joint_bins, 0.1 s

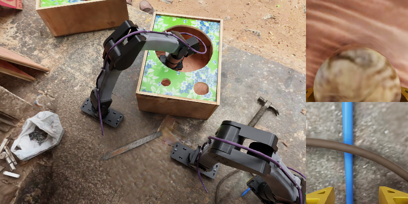R joints -92 88 48 -47 -6 -68, 6 -482 42, 10 -7 -99, -41 -91 2, 33. L joints -33 118 83 -54 -17 -66, 346 64 34, 17 24 -96, 55 -83 -12, 59. Camera -166 -124 866, 35 18 -92, 46 -89 0

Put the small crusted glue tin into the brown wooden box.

127 130 126 132 128 128 92 128 128 128 126 128 127 187
